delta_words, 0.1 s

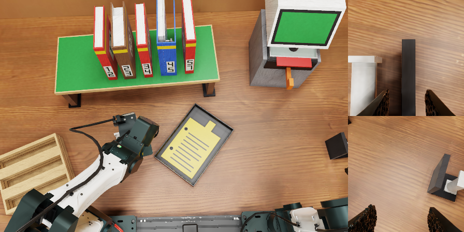R 448 756 126, -31 77 56, 89 3 45, 49. L -144 880 232, -12 88 45, 97 1 24, 33. Camera 931, -2 94 33, 100 2 0

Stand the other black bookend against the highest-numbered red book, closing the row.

R right 58 down 43 away 15 tipaway 10 cw 2 tipleft 4 close 3 L right 2 up 17 away 5 tipaway 2 ccw 1 open 1
